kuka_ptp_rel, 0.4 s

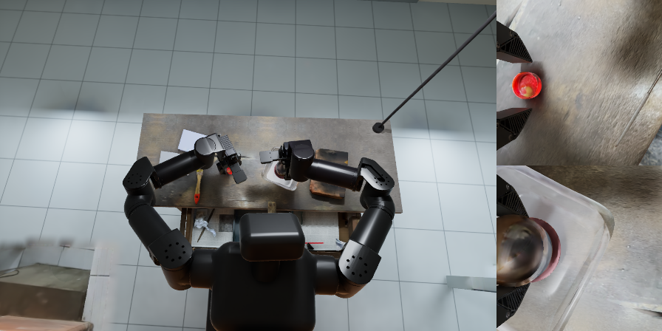R joints -76 -33 94 -106 -2 63 66, 434 -108 34, 0 0 -100, 99 15 0, 75. L joints -68 44 -86 -98 -22 -4 -78, 426 142 23, 0 0 -100, -50 86 0, 56. Camera 16 49 1312, 32 1 -95, 5 -100 1

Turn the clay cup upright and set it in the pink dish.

R: PTP_REL {A1 0.02, A2 0.09, A3 0.00, A4 0.11, A5 -0.01, A6 -0.03, A7 0.00}
R: GRIP(90.2)
L: PTP_REL {A1 0.15, A2 -0.15, A3 -0.22, A4 0.27, A5 -0.47, A6 -0.39, A7 0.37}
L: GRIP(22.6)
